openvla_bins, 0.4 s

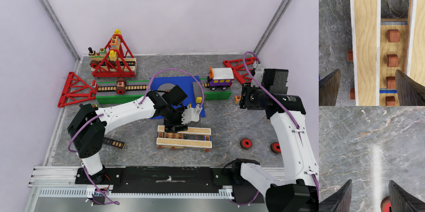R 361 -15 739, 7 -19 98, 100 5 -6, 37. L 76 94 817, 52 46 72, -9 87 -48, 55. Camera 850, -3 -49 -87

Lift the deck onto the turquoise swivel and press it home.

128 128 128 128 128 128 111 132 133 139 127 127 127 163
